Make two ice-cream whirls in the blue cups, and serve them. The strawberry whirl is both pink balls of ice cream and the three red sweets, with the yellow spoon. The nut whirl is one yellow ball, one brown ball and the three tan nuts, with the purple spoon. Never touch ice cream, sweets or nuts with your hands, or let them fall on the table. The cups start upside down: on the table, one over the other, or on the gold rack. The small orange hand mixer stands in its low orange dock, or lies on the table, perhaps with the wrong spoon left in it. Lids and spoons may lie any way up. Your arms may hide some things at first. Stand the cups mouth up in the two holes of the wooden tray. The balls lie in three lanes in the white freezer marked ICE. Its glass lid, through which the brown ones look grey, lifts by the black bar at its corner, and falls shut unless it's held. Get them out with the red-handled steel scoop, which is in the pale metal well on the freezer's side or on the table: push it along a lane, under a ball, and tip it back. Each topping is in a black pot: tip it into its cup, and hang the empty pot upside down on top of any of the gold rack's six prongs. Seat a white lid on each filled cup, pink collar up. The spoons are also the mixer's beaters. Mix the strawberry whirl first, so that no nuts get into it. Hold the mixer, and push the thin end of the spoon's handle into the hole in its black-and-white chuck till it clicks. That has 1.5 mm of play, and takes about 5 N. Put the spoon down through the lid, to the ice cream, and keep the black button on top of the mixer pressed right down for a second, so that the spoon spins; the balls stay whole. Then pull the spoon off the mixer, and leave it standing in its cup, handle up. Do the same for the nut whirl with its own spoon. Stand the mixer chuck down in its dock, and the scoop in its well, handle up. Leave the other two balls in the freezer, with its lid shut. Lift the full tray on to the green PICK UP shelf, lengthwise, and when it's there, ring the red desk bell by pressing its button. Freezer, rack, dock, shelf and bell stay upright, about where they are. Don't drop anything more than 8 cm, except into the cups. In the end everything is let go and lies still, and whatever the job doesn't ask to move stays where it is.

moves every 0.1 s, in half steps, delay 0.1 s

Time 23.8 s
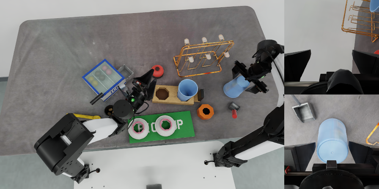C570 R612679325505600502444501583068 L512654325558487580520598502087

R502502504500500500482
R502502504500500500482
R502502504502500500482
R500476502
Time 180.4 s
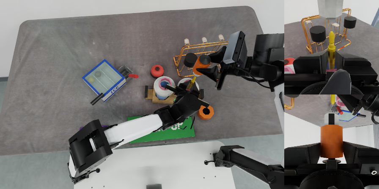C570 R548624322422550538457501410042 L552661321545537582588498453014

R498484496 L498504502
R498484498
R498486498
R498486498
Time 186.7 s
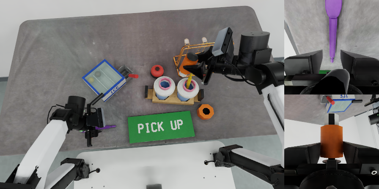C570 R535625324417543536451477416042 L452696282532595502489502599036

R411518546469538544490 L508526507
R405518548467540546490 L502510506
R409516548467540548490 L498502504500498502464
R415514548469538548490 L498504500500500502464
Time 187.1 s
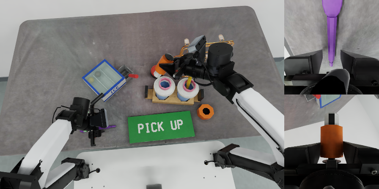C570 R516634329415531543447445435042 L454700282533594503489501599029

R435506542477532539490 L498502500500500502479
R452498535486528531490 L498500500500500502488
R478488527495520520490 L498502500500500502488
R497486518501512510490 L498502500500500502488
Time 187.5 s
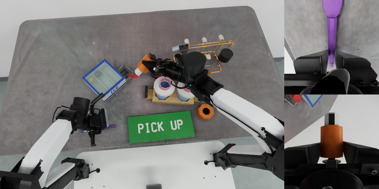C570 R504639333417522551452425455042 L454700282532595502489501599013

R507486515506508504490 L498478500
R505488512506506502490 L498454502500500500490
R505488512506506500490 L515424517509494485490
R505488512506506500490 L530410526516490471490
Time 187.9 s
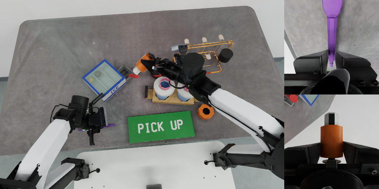C570 R503639333417521552453424456042 L453694284532595505488499599013

R505490510504506500490 L545404543521486457490
R503492508 L552404556521484451490
R502494504 L559410572515482451490
R500496502 L563416582511484451490
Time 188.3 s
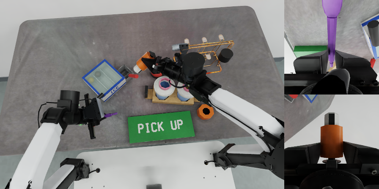C570 R504638334419520555452424456042 L460677293551583521477490597013

L564426589503486452490
L566432591495490452490
L566442591491492455490
L566452587487496457490
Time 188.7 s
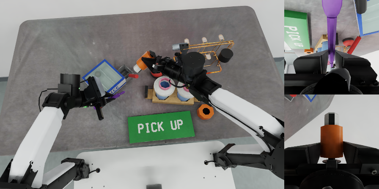C570 R504638335419520555452424456042 L471666310570566527466498594013

L553464570488498465490
L541470553492498471490
L524478528495500484490
L513486511499502492490
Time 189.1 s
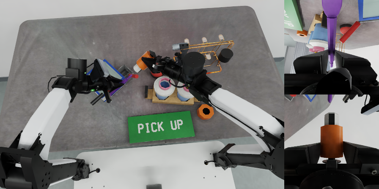C570 R504638335419520555452424456042 L480661322580555525464512592013

L506490502
L504492500
L504494500
L504494498
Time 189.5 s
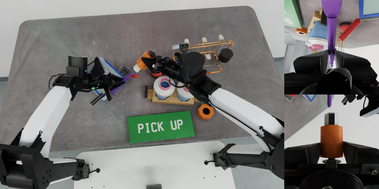C570 R504638335419520555452424456042 L480660323581554524464513592013

L504496500
L502496500
hold
hold
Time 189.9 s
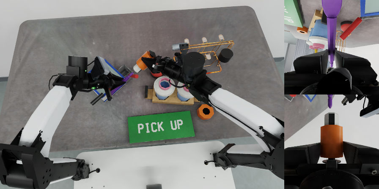C570 R504638335419520555452424456042 L481660323582553523465513593013

hold
L510488505
L520478507
L523478510
L519484511
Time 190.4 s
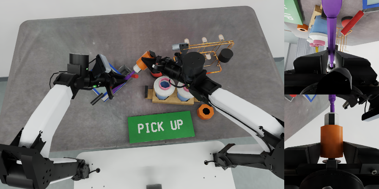C570 R504638334419520555452424456042 L484656324583551523466512593013

L519486511
L521482511
L523478510
R496502494 L529472510
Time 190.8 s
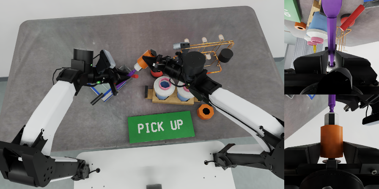C570 R505637336420519557451425457042 L486654326581554524464513592013

R493504491 L524476504502504494490
R496504494 L512490501
L504496500
L504496500
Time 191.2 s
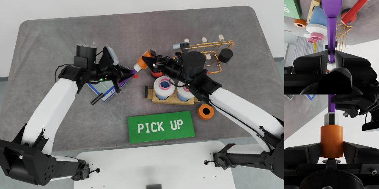C570 R504637335419519556451425456042 L489651327581553524465513593013

L504496500
L504496500
L504496500
L502496500
L502496500
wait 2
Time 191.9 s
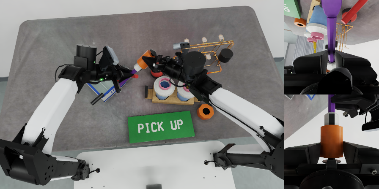C570 R504637335419519556451425456042 L490651327582553523465513593013

L498500498
L494504496
L494504498500500500524
L496502500500498502524
R502498504 L494504500500498504518
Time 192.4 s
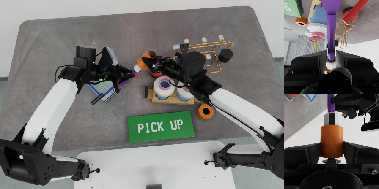C570 R503638334418521554452424456042 L490651327583550523467513593026

R507490513504506502490 L492510499498496506500
R507490513504506502490 L490512499497496508500
R505490508504504502490 L490512499497496508500
R504494506 L492512501498496506500
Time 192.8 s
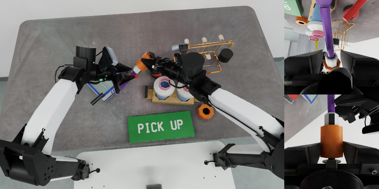C570 R503638334419521554452424456042 L490651327583550523467513594036

R502496502 L474494496
L455478489
L483448481
L524426474498506498500
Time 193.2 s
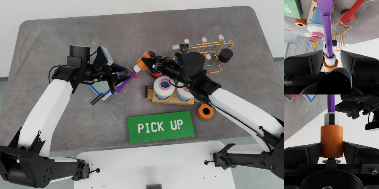C570 R504638335419520555452424456042 L485648326582552524465512593036

R508486501509498487490 L527450482498506498500
R518474501520494473490 L507486492
R530458496531488458490 L498506498494498502500
R537454490534484448490 L498504500
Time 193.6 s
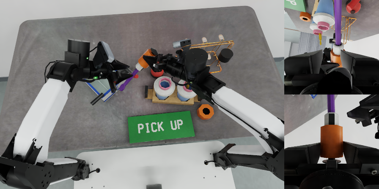C570 R506633335420523555445433449042 L489640323583551522468512594036

R542452475536480442490 L536472494498500498500
R544454465534478440490 L573438489498502496500
R549456453532476440490 L591420486498504496500
R554456445532474440490 L585426490496502496500
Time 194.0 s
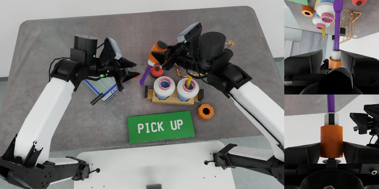C570 R514620332424536554435468431042 L498632321585550520470512595036

R550468449525478450490 L565450490494500498464
R541476457521482457490 L549464493494500500464
R524496474510490475490 L524484500496498502479
R509506487501494488490 L506500502
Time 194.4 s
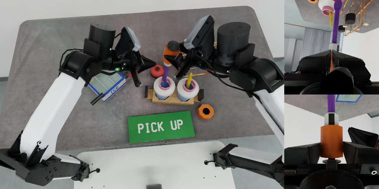C570 R521610324429547553440499420042 L510621319586548518473514595001

R500510494498496496490 L498506502
R500506496 L500504502
R500504496 L500504502
R498504494 L498502502
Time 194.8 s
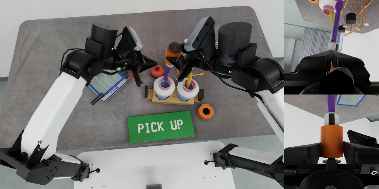C570 R522611324430549552441502420042 L511621319586548518472514595000

R498502494 L500502502
R498502496
hold
hold
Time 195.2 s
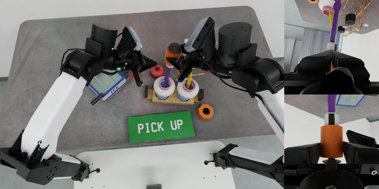C570 R522611323430549552441501419042 L511621320585549518472514595000

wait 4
R500520500
R500538500
R500552504500502500490
R498554506
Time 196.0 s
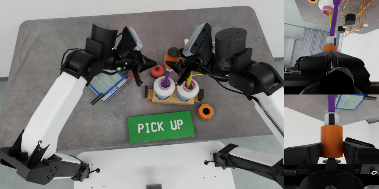C570 R522617323430551551441500419042 L511621320585549518472514595000

R498554506
R497554508
R499544508 L520502505
R499534508 L539504511
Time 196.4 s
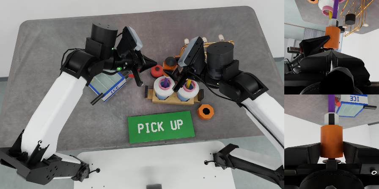C570 R522629323430551550442500419042 L511621320585549518471514595000

R499526508 L557506514
R502522506 L557504516
R502512506 L539500513
R502500506 L527508510
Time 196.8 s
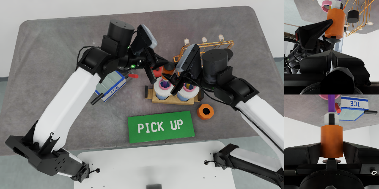C570 R521636323430551550442500419042 L521623322585549517472515595000

R502494506 L523514510
R502496504 L517514509
R502498504 L508518503
R502498504 L502520502
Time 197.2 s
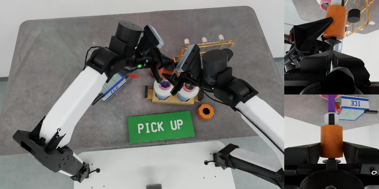C570 R521636323430550551442501419042 L524625323585549518471515595000

L502518502
L502506500
L500510500
L500516500
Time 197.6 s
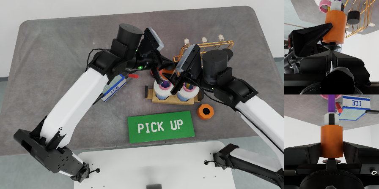C570 R522636323431550552441501420042 L525627324585549519471514595000

L500522498
L498524498
L498520498
R498496500 L498514500
